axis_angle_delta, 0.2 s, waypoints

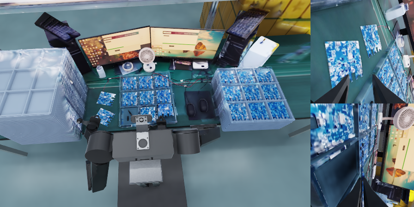R 285 -112 80, 94 -5 -35, 35 0 94, 3. L 292 344 122, 79 2 -61, 55 -44 71, 35. Camera -198 -47 1250, 46 -2 -89, -7 -100 -1

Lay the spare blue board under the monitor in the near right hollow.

right position: 0.0 0.0 -0.2; rotation: -0.72 0.30 -0.63 0.4; gripper: 0.0
left position: 0.0 0.0 0.0; gripper: 3.4
